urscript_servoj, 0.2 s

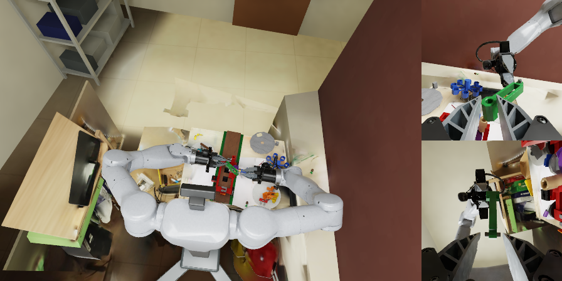R joints -12 -16 -37 -86 115 54 69, 303 -187 213, 2 100 -6, -25 -6 -97, 27. L joints 23 -48 16 -93 -74 -20 -34, 348 -93 208, -1 -100 -10, -99 -1 16, 19. Camera -155 -47 1355, 48 3 -88, 10 -99 2
servoj([-0.2036, -0.2851, -0.6392, -1.5004, 2.0108, 0.9467, 1.2090]) # right
rq_move(170) # right
servoj([0.4091, -0.8334, 0.2744, -1.6184, -1.2910, -0.3460, -0.5870]) # left
rq_move(197) # left

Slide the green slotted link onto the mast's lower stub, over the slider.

servoj([-0.2074, -0.2972, -0.6402, -1.5089, 2.0196, 0.9279, 1.2010]) # right
rq_move(171) # right
rq_move(255) # left
